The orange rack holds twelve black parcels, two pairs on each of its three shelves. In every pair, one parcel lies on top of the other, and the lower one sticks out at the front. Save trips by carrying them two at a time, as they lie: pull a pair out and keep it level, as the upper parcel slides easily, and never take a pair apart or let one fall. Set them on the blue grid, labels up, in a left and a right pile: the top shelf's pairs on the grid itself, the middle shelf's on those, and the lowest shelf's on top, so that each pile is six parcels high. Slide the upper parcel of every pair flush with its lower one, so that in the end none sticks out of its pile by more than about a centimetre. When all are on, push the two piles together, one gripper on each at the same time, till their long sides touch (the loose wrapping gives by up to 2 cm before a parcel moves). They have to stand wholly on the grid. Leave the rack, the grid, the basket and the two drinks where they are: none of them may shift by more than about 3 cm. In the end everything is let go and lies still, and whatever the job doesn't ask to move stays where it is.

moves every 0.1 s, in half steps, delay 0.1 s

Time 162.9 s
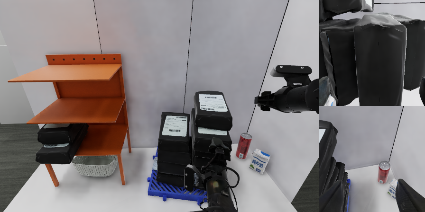C527 R587555369514547587599500484055 L544594353520502598502400501099

L499498484
L498498490
L498496494
L498496494
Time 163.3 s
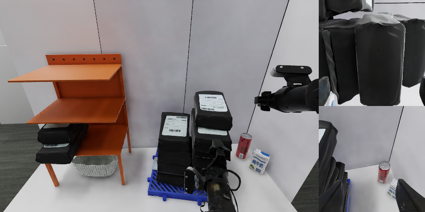C527 R587555369514547587599500484055 L544594352520502598502400501099

L498496494
L498498494
L500498496
hold
hold
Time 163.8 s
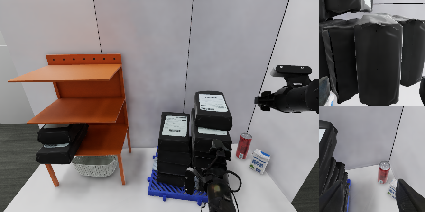C527 R587555369514547587599500484055 L544594352519501598502400501099

hold
L500500500508500544460
L500500500516500589460
L500500500522500623473
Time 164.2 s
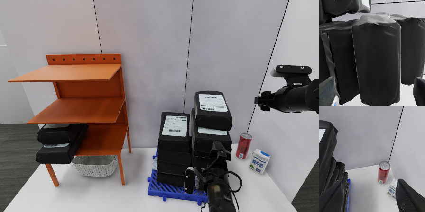C527 R587555369514547587599500484055 L544594352519501598513401499075

L500500500524500635493
L500500500524500637500
L500498500524500637500
R481500519500494500500 L500500500524500637500
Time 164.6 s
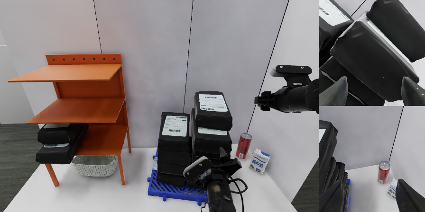C527 R587555369514547587599500484055 L543594352519502598582445485058

R460500538502488500500 L502498500524500637500
R443500555502482500500 L508494510516498591500
R439502565502482498500 L513492519508498546500
R439500569502480498500 L519496527501498514500
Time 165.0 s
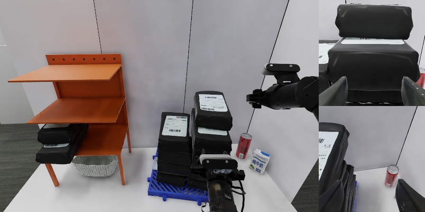C527 R580555375507546588600500492055 L544592352518502598598498482058

R460500546502488498500 L513510525498498506500
R458500546502488500500 L511518529
R450498552504486502500 L506518534
R439496563504484502500 L508518540
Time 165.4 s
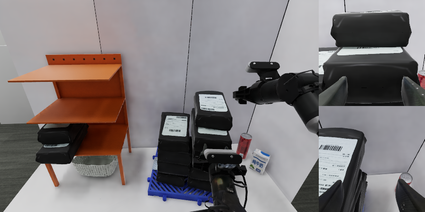C527 R572555383500546589600500500055 L545590355516500599599502484058

R456500546504490502500 L509518532
R454504546502490500500 L509518532
R448504550502488500500 L508518534
R443504557502488500500 L506520538
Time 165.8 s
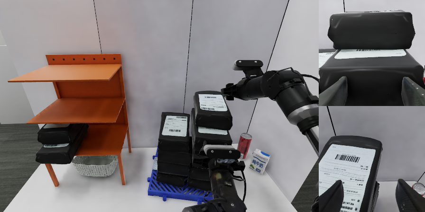C527 R563555392493545589600501508055 L546590359517500599599502483058

R458506546500490500500 L504520536
R466514537498492500500 L502520534
R473520529498494498500 L503520532
R473522525496494498500 L505520528
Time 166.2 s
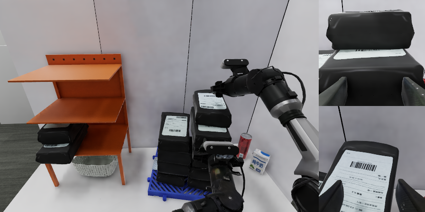C527 R556557399489545589599501512055 L546590363517500599599502483058

R475520521496494500500 L505520526
R481516519 L503520524
R483514515 L503520524
R485512513498496498500 L503522522
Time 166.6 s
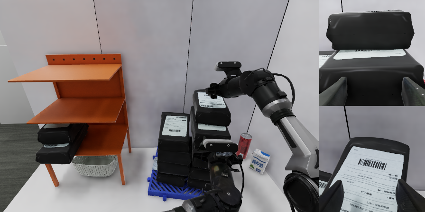C527 R554559402487546588599501514055 L546590364517501599599502483058

R485510513 L503522522
R485510513 L503522522
R487512511 L503522522
R492508510 L503522518
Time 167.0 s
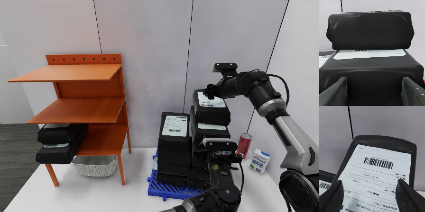C527 R551561403486547587599501516055 L547590366517500599599502483058

R496504508 L501522516
R498500506 L501520514
R500500504 L501522514
L501522514
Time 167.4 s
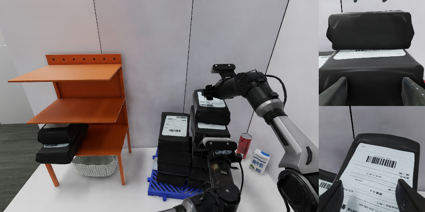C527 R551562404486547587599500516055 L547590366517501599599502483058

L501518512
L502516508
L502508504
hold
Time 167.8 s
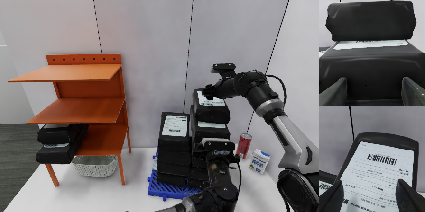C527 R551561404486546587599500516055 L547594368517503599599503483058

L500492498
L500492498
L500494498
L500494498
L500494498
L500494498
L500496500
hold
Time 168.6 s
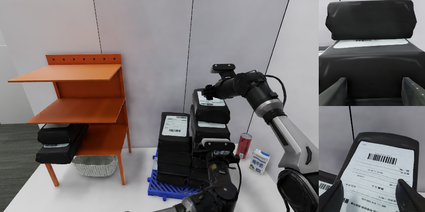C527 R551562404486547587599500516055 L547593368517503599599502483058

hold
hold
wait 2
R498530500498494500500
R498560500498490500500
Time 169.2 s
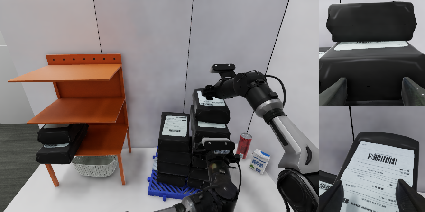C527 R551563405486547587599500516055 L547593368517503599599502483058

R498548498500492500500
R504524496504496502500
R506526494
R508524494
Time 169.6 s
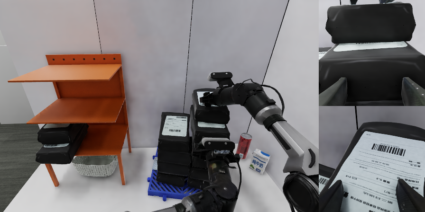C527 R549569405482544588598500520055 L547593368517503599599502483058

R508524494494500500500
R508524496492500498500
R506524496492500498500
R508522494492500498500
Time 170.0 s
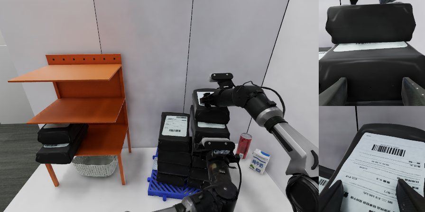C527 R549569405482543588598500520055 L547593368517503599599502483058

R506524494490500498500
R503522482490500498500
R497520470492502498500
R492516460494502500500
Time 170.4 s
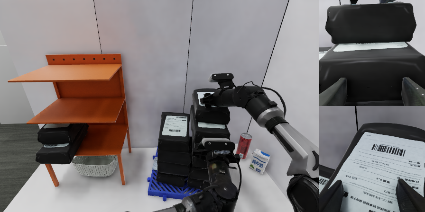C527 R550569404482543588598500520055 L547593368517503598598502483058

R486518455494502500500
R482518455494502498500
R478518455492502498500
R476518455492502500500
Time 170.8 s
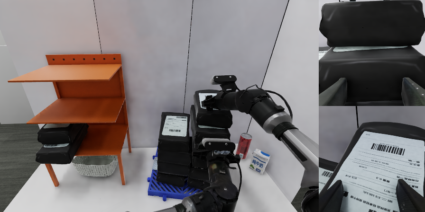C527 R549568396484543589599500517055 L547593368517503598598502483058

R476518453492502500500
R480518459492500500500
R483518467494500500500
R489516479494500500500
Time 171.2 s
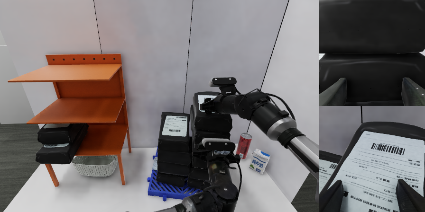C527 R547568391485543589599500516055 L547593368517503598598502483058

R491512488494500500500
R492510492492498500500
R492504494494498500500
R492502494494498500500
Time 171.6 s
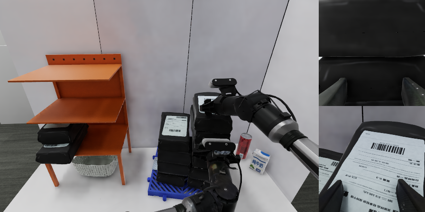C527 R547569390486544589599500516055 L547593368517503598598502483058

R492498494
R492494496
R490492498
R490486498
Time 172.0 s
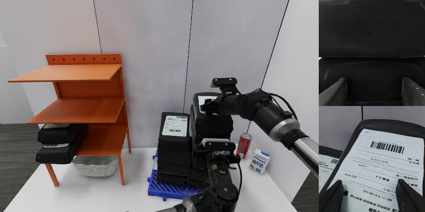C527 R547568389486546588599500516055 L547593368517503598598502483058

R490478500
R490452500
R490428502
R490432500
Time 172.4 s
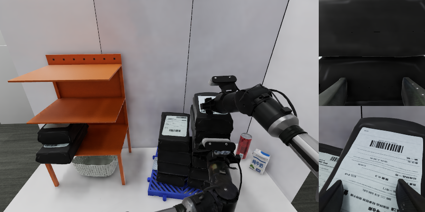C527 R547567389487549586599499516055 L547593368517503598598502483058

R488450497506498504500
R488470499506498504500
R488476501506498504500
R488476501508498504500
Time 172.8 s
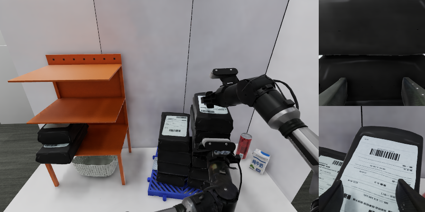C527 R547563389487551585599499515055 L547593368517503598598502483058

R488472501510498504500
R492476500508498504500
R494480502508500502500
R498486500
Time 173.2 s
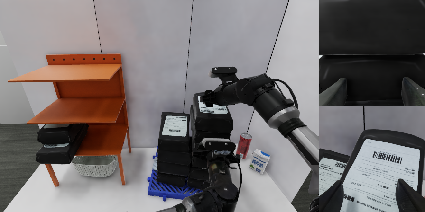C527 R546561389486548586599499517055 L547593368517503598598502483058

R498492500
R502496500
R504498498
R504498498
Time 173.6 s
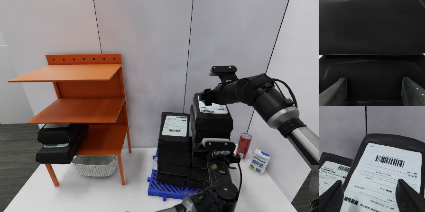C527 R545560389485547587599500517055 L547593368517503598598502483058

hold
hold
hold
hold
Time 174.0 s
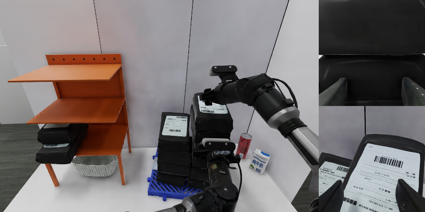C527 R546559389486547587599500516055 L547593368517503598598502483058

hold
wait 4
R518488491500502500500 L495496480
R537474480502504502500 L492492460
R560470467500508502500 L480494463498498496531
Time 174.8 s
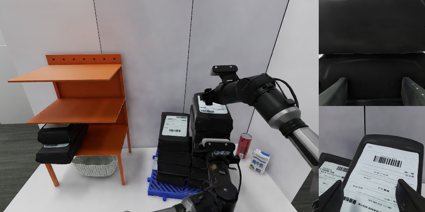C527 R547559388486546588599499516055 L546594367517503598598504483058

R574470461500512502500 L474492465500500490531
R572476461498512502500 L469496473501500488518
R574480461496512500500 L449500476501500484500
R574484461496512500500 L433504475499498480500
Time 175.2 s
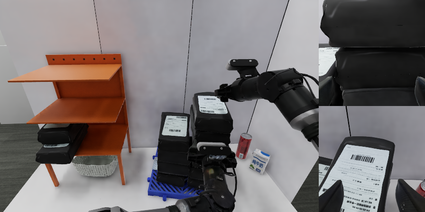C527 R560553382493545589600500508055 L540594363517504598598500483089

R568486465496510500500 L431504475501498480500
R541488476498506500500 L425504481501500476500
R517494489 L421504482501500474500
R504498496 L415506486501500472500
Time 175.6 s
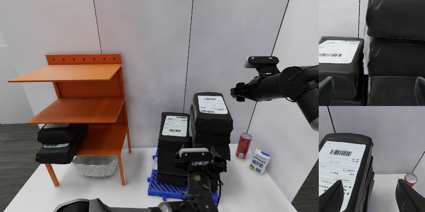C527 R568551378497546589600500503055 L530596359518503598598491482089

L438500491501500480500
L436500493501500478500
L428502493501500478500
L416506488499502472500
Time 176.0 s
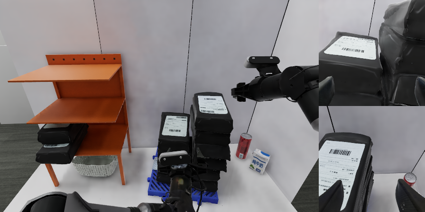C527 R568551377497547588600500503055 L519597358519502598596480482089

L438502491501500478500
L436502493501500478500
L426504495501500478500
L414506492499502472500
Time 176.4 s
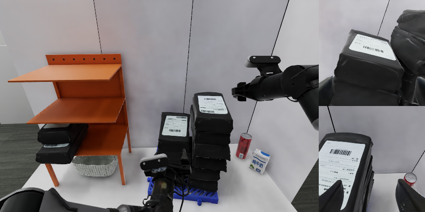C527 R568551377497547588600500503055 L507599357520501598593469482089

L436500495501502478500
L436500493501502478500
L430504493501502476500
L418508490499502472500
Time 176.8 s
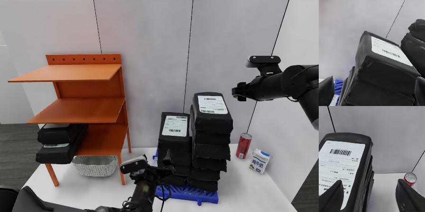C527 R569551377497547588600500503055 L496600356521500598588458481089

L438504495501500478500
L438502495501500478500
L428502493501500476500
L416506490499502472500
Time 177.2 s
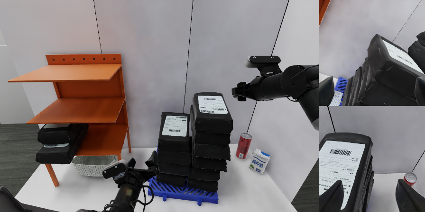C527 R569551377497547588600500503055 L483602355522499598582445481089

L438502493501500478500
L438502493501500478500
L432504491499500476500
L416506490499500472500
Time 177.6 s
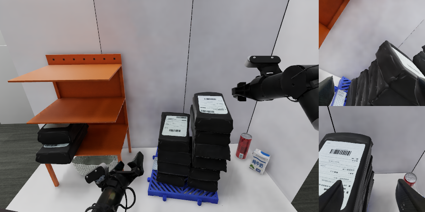C527 R569551377497547588600500503055 L473603354522498598575436482089

L440504493499500478500
L442506491499502478500
L434508491499500476500
L420512488497500472500
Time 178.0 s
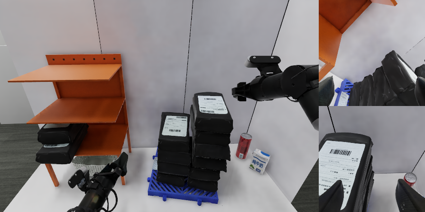C527 R569551377497547588600500503055 L461604353520496598566427484089

L444510491497500478500
L444508489497500478500
L436510489497498476500
L421514486495496472500
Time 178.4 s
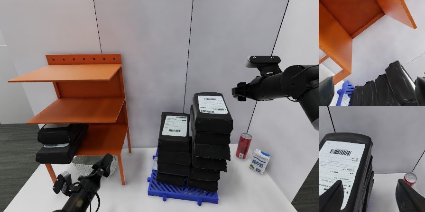C527 R569551377497547588600500503055 L449605352518495598556418486089

L444510489497498478500
L445510487497498478500
L437512487497494476500
L423514484495492472500
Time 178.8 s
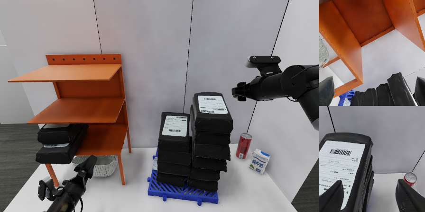C527 R569551377497547588600500503055 L436607350513495599543410490089

L449510488497496480500
L449510488497494478500
L439512485497492476500
L427512485495490472500
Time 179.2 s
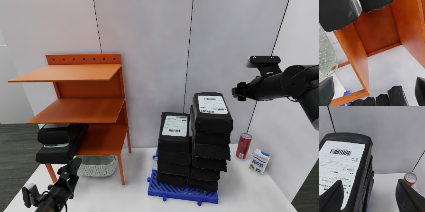C527 R569551377497547588600500503055 L426609348508496600533406494089

L425512483495490470500
L431510483495490470500
L439512483495490474500
L459508486497494480500
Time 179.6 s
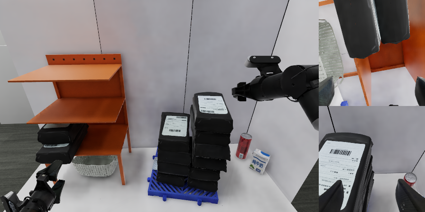C527 R569551377497547588600500503055 L413610346499498600517401498089

L466508488499494484500
L470506491499494486500
L472504491501496486500
L476502493501496486500
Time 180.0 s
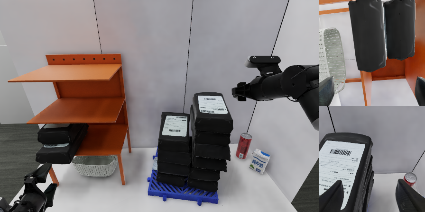C527 R569551377497547588600500503055 L405612344493501600507400501089

L482500495500498490500
L484502497500498490500
L482500497500498492500
L482498499502498492500
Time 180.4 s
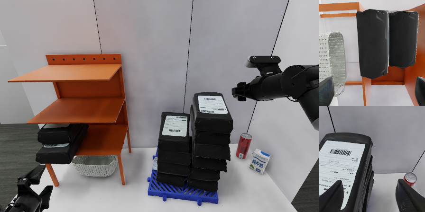C527 R569551377497547588600500503055 L402613343491502600502400503089

L484498499502498492500
L488494501502498494500
L494494504
L496494504
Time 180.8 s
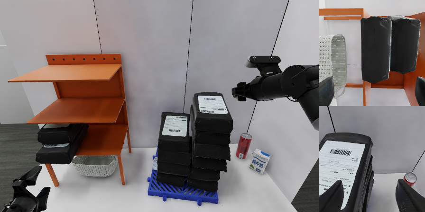C527 R569551377497547588600500503055 L401613342490503600499400503089

L498494504
L498494504
L498496504
L496496504
L498496502
